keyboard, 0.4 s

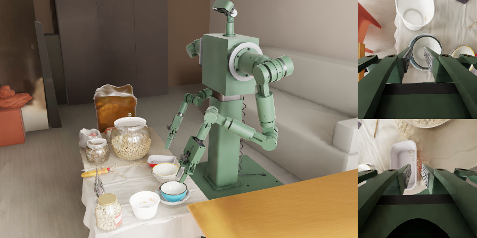R -76 884 1907, -39 88 -28, 12 35 93, 25. L 7 812 1389, -39 92 4, -40 -21 89, 31. Base. Camera 976, 0 34 94, 100 0 0

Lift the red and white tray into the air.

R> a1 f8 s3
